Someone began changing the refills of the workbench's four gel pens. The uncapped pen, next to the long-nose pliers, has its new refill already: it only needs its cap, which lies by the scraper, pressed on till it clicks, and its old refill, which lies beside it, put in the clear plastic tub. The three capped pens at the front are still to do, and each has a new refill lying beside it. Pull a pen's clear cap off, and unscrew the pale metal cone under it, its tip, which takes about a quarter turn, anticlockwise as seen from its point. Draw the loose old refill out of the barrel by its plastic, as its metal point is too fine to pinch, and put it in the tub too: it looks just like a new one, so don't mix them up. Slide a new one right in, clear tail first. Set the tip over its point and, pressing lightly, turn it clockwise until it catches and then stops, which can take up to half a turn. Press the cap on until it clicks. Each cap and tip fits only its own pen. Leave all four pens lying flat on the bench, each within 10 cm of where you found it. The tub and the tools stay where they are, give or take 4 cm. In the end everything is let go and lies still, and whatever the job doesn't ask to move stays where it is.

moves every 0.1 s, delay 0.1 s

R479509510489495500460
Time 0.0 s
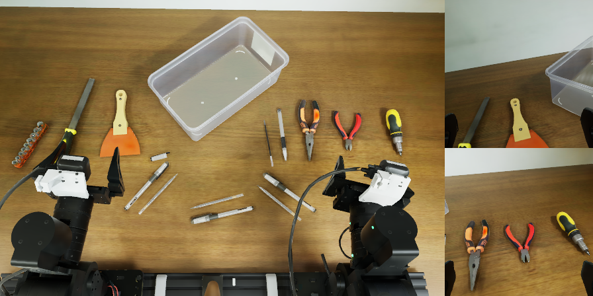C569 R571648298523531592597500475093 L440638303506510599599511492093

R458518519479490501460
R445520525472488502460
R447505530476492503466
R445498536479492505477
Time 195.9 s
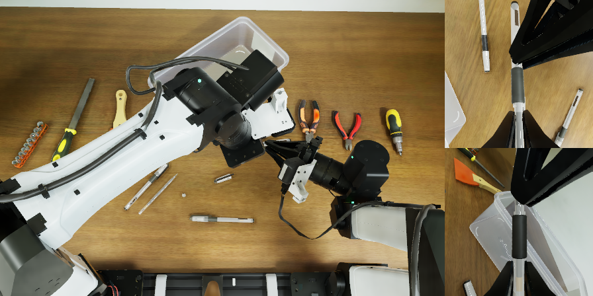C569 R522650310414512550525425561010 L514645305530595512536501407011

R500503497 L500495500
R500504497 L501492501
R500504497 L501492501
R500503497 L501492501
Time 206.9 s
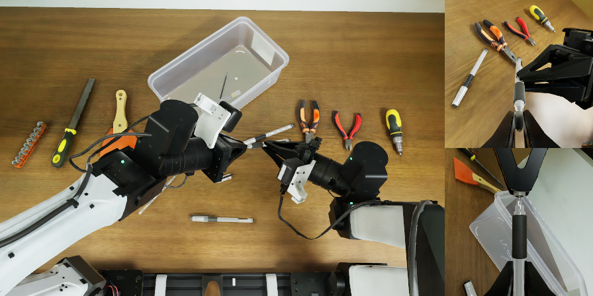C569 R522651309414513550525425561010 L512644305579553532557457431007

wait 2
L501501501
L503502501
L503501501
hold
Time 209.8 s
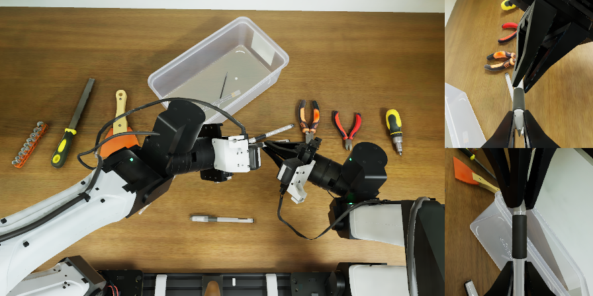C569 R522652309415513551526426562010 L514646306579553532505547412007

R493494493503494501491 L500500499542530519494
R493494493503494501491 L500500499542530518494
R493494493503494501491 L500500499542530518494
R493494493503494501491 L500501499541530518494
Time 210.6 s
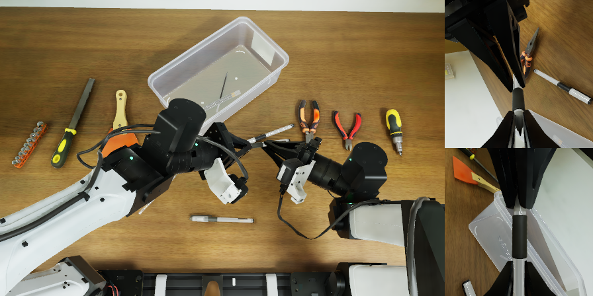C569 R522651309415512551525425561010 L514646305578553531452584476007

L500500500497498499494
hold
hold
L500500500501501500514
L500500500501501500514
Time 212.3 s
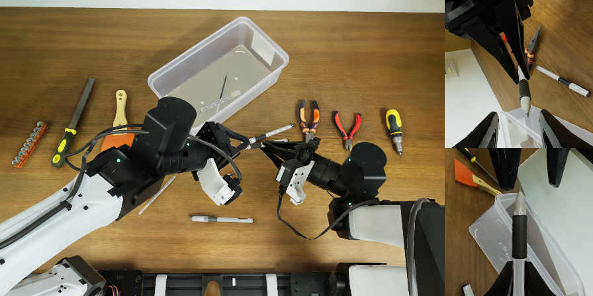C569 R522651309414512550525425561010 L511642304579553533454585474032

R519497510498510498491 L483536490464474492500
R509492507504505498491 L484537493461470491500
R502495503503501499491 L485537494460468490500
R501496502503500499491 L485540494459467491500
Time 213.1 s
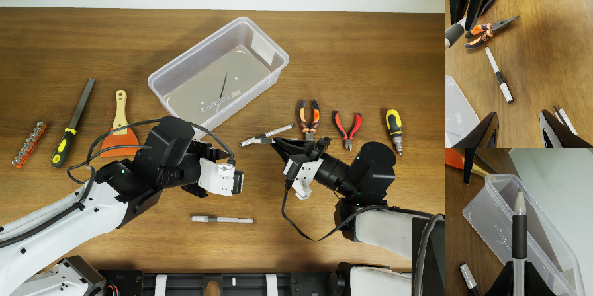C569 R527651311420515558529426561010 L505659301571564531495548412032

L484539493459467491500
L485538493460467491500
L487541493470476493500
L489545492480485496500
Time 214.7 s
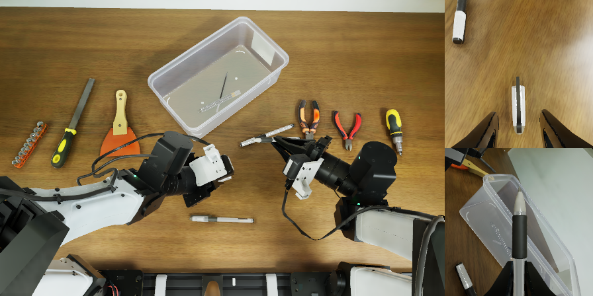C569 R527651312420515558529425560010 L500678299565572525536500407032

hold
L504502503
L508505505500498500500
L508511505
L505517504
L503517502
L501518500
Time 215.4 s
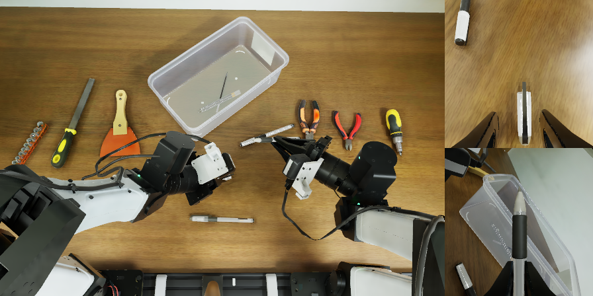C569 R527651312420515558529425560010 L501681301566570526538499407032

L501514498
L500511498
L501507498
L501505499
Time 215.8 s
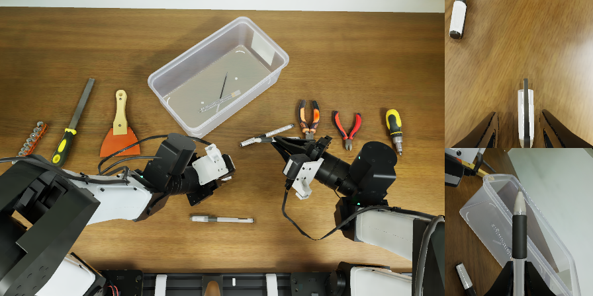C569 R527651312420515558529425560010 L501684301566571526538499408032

L501506498
L501506498
L501504499
L500502500
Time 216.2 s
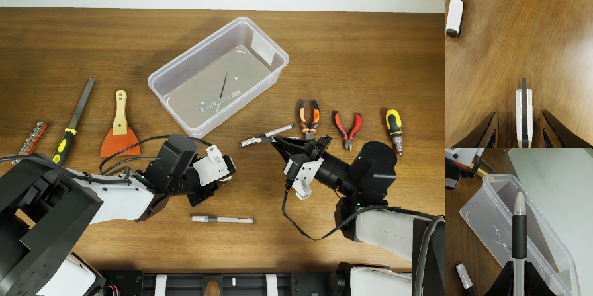C569 R527651312420515558529425560010 L502685301565571526538499408032

hold
hold
hold
hold
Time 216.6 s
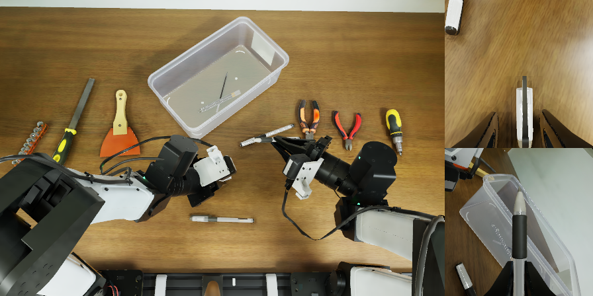C569 R527651312420515558529425560010 L501685301564572527538500408032

hold
L500500500500500500468
L500500500500500500468
L500500500500500500490
L500500500500500500490
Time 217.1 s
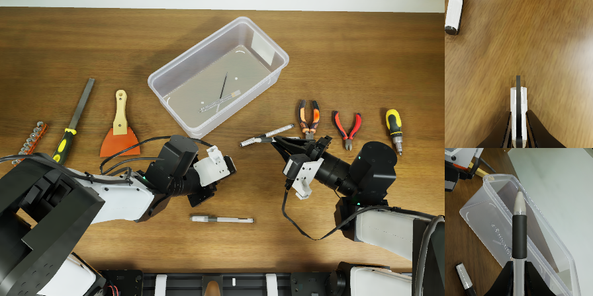C569 R527651312420515558529425560010 L501685301564572527538500408011

L500500500500500500490
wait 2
L500490500
L500480500
L501462501498500502490
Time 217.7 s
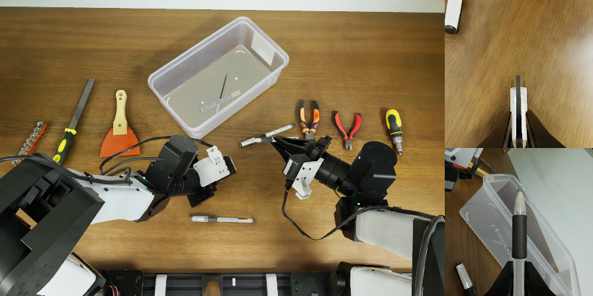C569 R527651312420515558529425560010 L501685300563573525538499408011

L503446506496499503490
R498500499500499500491 L507423514493498505490
R495500497500498500491 L507410516488497508490
R494500497500497500491 L506405516486496510490
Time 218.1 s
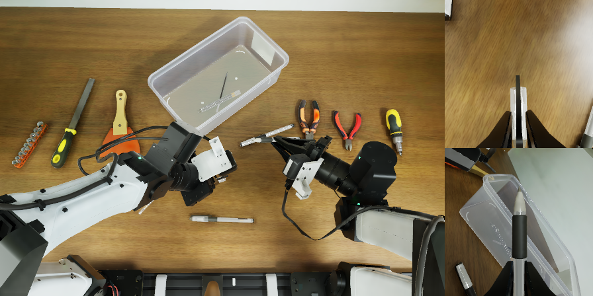C569 R527651312420515558529425560010 L498673296552585510540487409011

R492500496500496500491 L506406517485495510490
R490500494500495500491 L507423516485495510490
R489501493499495500491 L508441515485495510490
R489501493499495500491 L512467514492496506490
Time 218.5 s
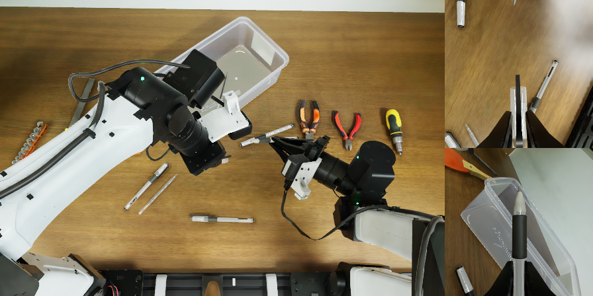C569 R526651311419515556528425560010 L499644298536593491546474415011

R489500494500495500491 L517485515
R491500495500496500491 L517498510
R494500496 L517503508
R496500497 L512501506
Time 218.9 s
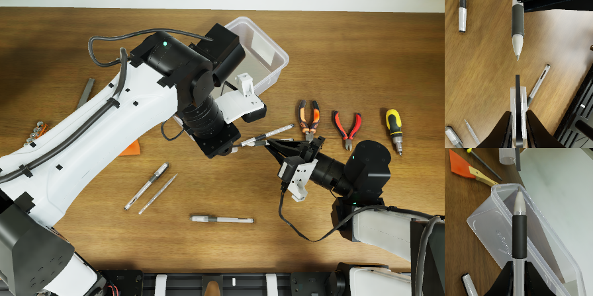C569 R523651310417515553526426561010 L504641301532594487549472418011

R496500497 L507497505
R496500498 L504493506502499498490
R496500498 L504492506502499498490
R497500498 L504493506502500498490
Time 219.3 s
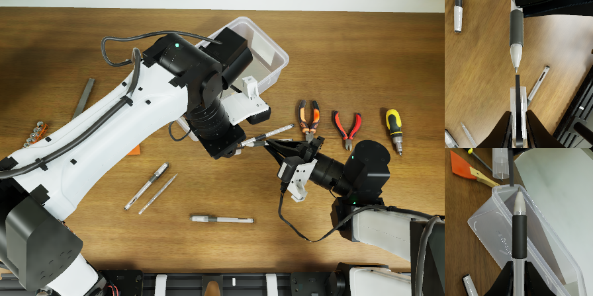C569 R523651310416515553526426562010 L505642301531594486550471418011

R498501498 L503495504
L501498502
hold
hold
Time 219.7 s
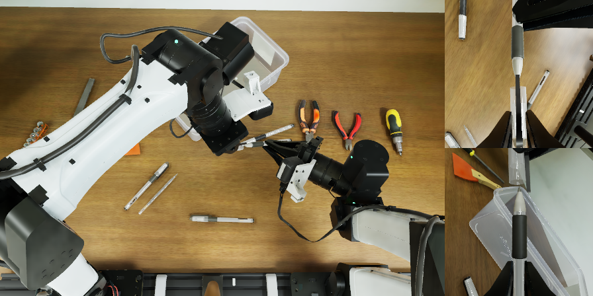C569 R522651309416515552525426562010 L506641303532594487550472418011

hold
R500500500501500499491
R501500500502500498491
R501499500502500497491 L501501500
R501496501504499496491 L502502500
R501493502505500497491 L503502501
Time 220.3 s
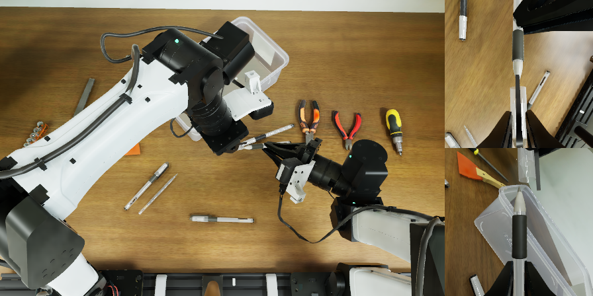C569 R522652309416518551523427564010 L506641303532594487550472418011

R501493503506500498491 L505503502
R501495502504500499491 L506503502
R501496502 L507503501
R501496502 L506501501
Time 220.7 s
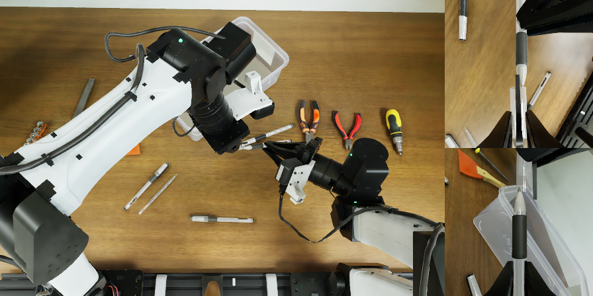C569 R522651309416518551521424562010 L507642304532594487550472418011

R501497501 L505500500
R501498501 L504499500
L504499499
L504499499
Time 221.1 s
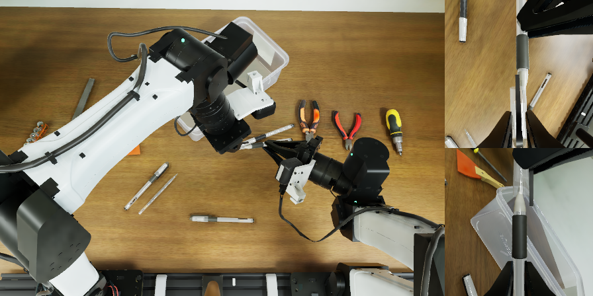C569 R522651309416517551521423560010 L507642304532594487550472418011

L504500499
L503500499
hold
hold
hold
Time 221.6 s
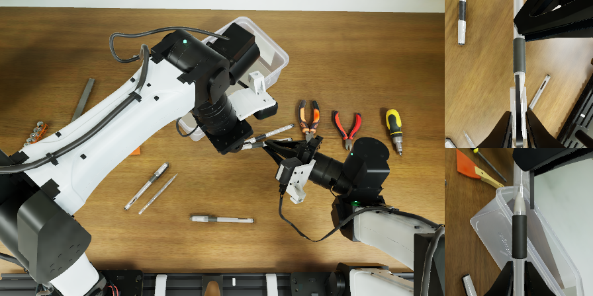C569 R522651309416517551521423560010 L508642304532594487550472418011

hold
R500499501
L500501500
L501501500
L502502501
L504503501
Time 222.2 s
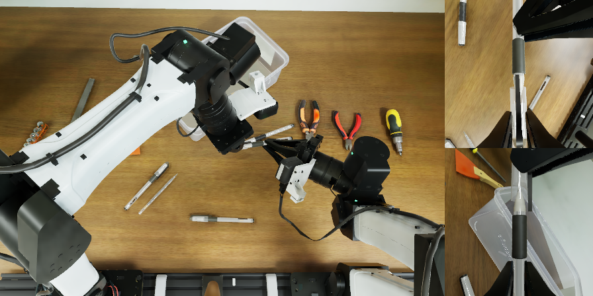C569 R522650310416517551521423560010 L508642304533594487550472418011

L503503501
L502501501
hold
hold
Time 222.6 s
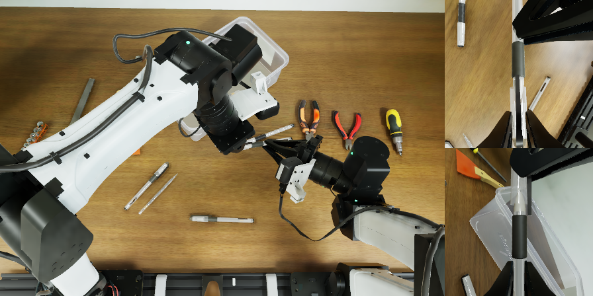C569 R522650309416517551521423561010 L509643304532594487550472418011

L504502502
L507504503
L508505504
L508505503
L505503502
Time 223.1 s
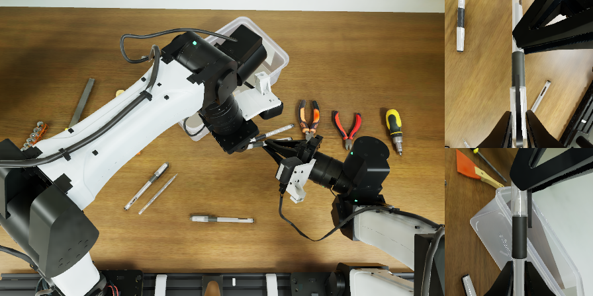C569 R522650309416517551521423561010 L511644305533594487549472418011

L503502501
R496497497501497501491 L505503501500500499490
R493495494501495502491 L508504502
R492493492502493502491 L509505502500501498490
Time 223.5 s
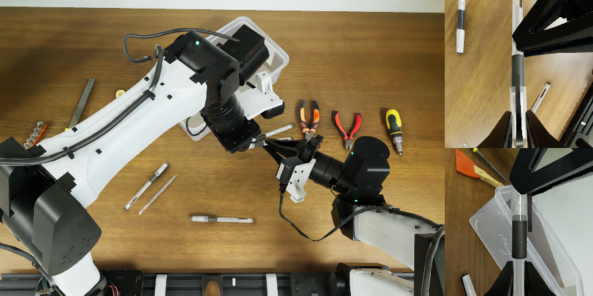C569 R523650310416517551521423561010 L512644305533594487550472418011

R490492490502492502491 L509505502
R489492489502491503491 L508505501
R487490487502489503491 L510506501500501498490
R485489485503488504491 L512506501500502497490
R483487483503486504491 L513507501500502497490
